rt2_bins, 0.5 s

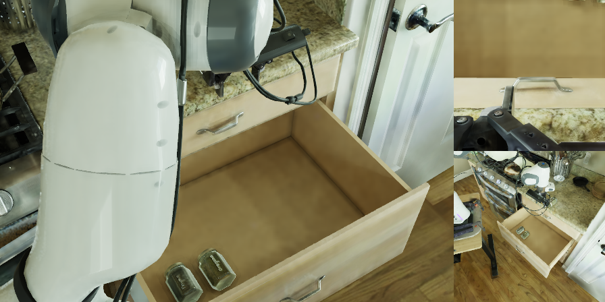R 658 -145 71, 2 3 -100, -50 86 1, 80. Camera -213 -115 852, 67 -1 -74, -1 -100 0

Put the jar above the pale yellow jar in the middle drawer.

0 170 147 143 128 128 129 23
